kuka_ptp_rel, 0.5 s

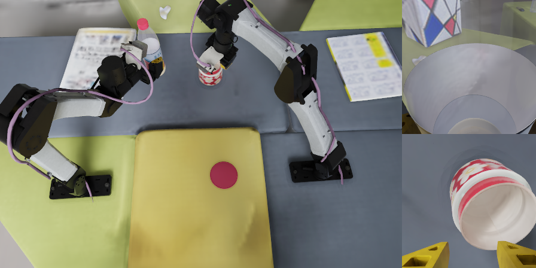R joints 39 140 142 -84 0 -99, 385 -87 130, 11 8 -99, 66 74 14, 36. L joints -33 96 40 45 1 0, 392 141 171, 82 -55 -19, -56 -83 0, 66. Camera -191 0 885, 38 -1 -93, -7 -100 -2

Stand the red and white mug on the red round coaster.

R: PTP_REL {A1 0.07, A2 3.92, A3 2.12, A4 -1.18, A5 0.04, A6 0.09}
R: GRIP(35.9)
L: GRIP(60.4)
